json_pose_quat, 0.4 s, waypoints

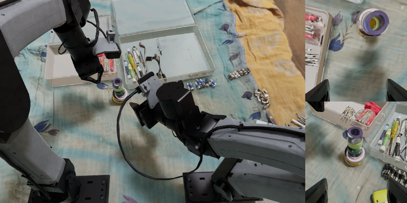R 237 11 134, 67 57 -48, 65 -76 0, 64. L 328 158 150, 6 -9 -99, -92 -40 -2, 61. Camera -61 -4 638, 50 -3 -87, -3 -100 2
{"right": {"position": [0.237, 0.011, 0.134], "rotation": [0.177, -0.808, -0.297, -0.477], "gripper": 0.064}, "left": {"position": [0.328, 0.158, 0.150], "rotation": [0.022, 0.835, -0.547, 0.052], "gripper": 0.061}}

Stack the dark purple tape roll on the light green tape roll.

{"right": {"position": [0.237, 0.012, 0.135]}, "left": {"position": [0.329, 0.172, 0.172], "rotation": [0.022, 0.856, -0.510, 0.075], "gripper": 0.062}}
